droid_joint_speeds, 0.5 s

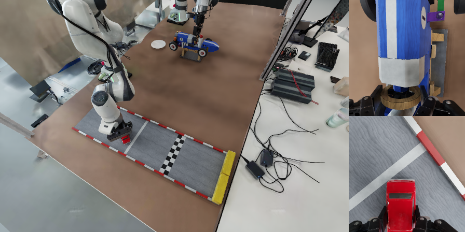R joints -44 23 -3 -131 4 154 -15, 363 -906 29, 0 1 -100, -56 -83 -1, 45. L joints 0 28 -51 -123 21 158 114, 395 14 161, 5 -36 -93, -8 93 -37, 63. Camera 846 -1128 869, -28 48 -83, 87 49 -2

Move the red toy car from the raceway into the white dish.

[0.02, -0.12, -0.01, 0.00, -0.02, -0.12, 0.02, 0.95, -0.09, -0.03, 0.07, 0.03, 0.02, -0.04, -0.06, 0.00]
